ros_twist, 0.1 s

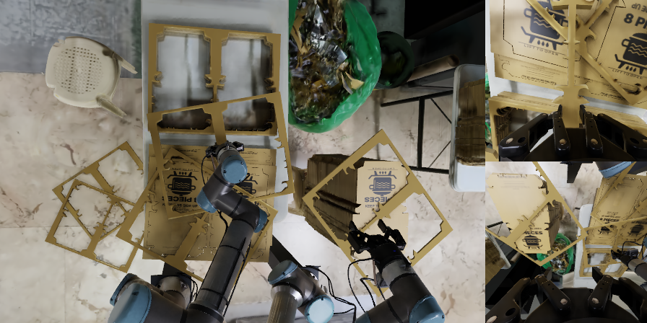R 374 -318 1181, 50 1 -87, -1 100 1, 88. L 603 75 836, 24 3 -97, -18 98 -1, 40. Camera 604 196 2089, -5 -16 -99, 0 -99 16

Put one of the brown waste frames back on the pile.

right_twist: {linear: {x: 0.000, y: 0.000, z: 0.000}, angular: {x: 0.00, y: 0.00, z: 0.00}}
right_gripper: {position: 0.088}
left_twist: {linear: {x: 0.198, y: -0.035, z: 0.025}, angular: {x: 0.01, y: 0.03, z: -0.14}}
left_gripper: {position: 0.000}
